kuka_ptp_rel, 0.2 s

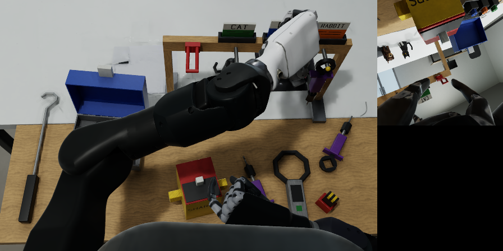R joints -26 -39 40 -39 -102 -12 -8, 336 -20 198, 85 41 -33, -28 89 37, 30, tips 7 104 158, 6 155 174, 0 109 113, -18 110 112, -34 114 112. L joints -81 9 -50 12 87 -12 -38, 577 -112 309, 78 6 -62, 27 -93 25, 35, tips 15 90 167, 17 148 174, 13 100 115, 31 105 113, 47 106 109. Camera 103 25 872, 45 3 -89, 7 -100 0

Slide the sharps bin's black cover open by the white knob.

R: PTP_REL {A1 -3.43, A2 -0.99, A3 7.19, A4 0.47, A5 -3.64, A6 2.70, A7 3.19}
R: GRIP(36.0)
L: PTP_REL {A1 -1.70, A2 1.44, A3 -4.49, A4 -0.18, A5 -3.15, A6 3.94, A7 0.30}
L: GRIP(42.2)
